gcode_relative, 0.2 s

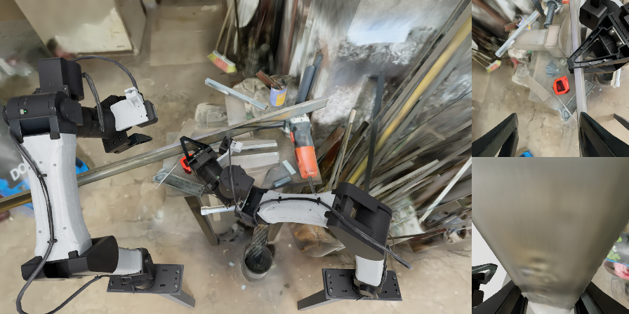R 285 181 279, 73 67 14, 16 3 -99, 41. L 266 264 377, 49 -46 -74, -86 -34 -37, 56. Camera -120 39 892, 52 2 -86, 3 -100 -1

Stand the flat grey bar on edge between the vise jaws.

T1 G91 G1 X0.1 Y0.6 Z-0.5 A-0.7 B0.2 C-0.2 S0.0
T2 G91 G1 X-1.3 Y-8.0 Z-23.3 A-2.1 B5.1 C-0.1 S55.8
